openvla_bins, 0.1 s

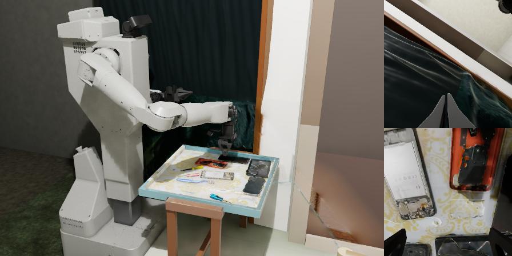R 179 114 1914, -1 94 33, 34 -31 89, 89. L -9 -198 2100, 91 -13 -41, 3 97 -24, 3. Camera 877, 0 -94 -34

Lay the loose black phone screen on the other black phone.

128 126 125 128 128 128 254 128 128 128 128 128 128 8
